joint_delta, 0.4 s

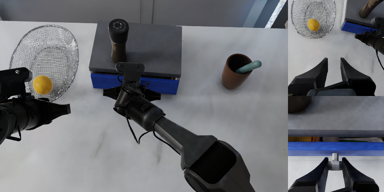R joints 47 137 -109 -36 46 69, 471 28 51, 60 -5 -80, -6 -100 2, 26. L joints -16 68 -60 0 53 -24, 303 224 247, 54 -10 -83, 7 -98 17, 25. Camera 5 7 861, 49 -1 -87, 2 -100 3

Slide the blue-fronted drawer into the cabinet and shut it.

R491503490487488501524 L500500500500500500501
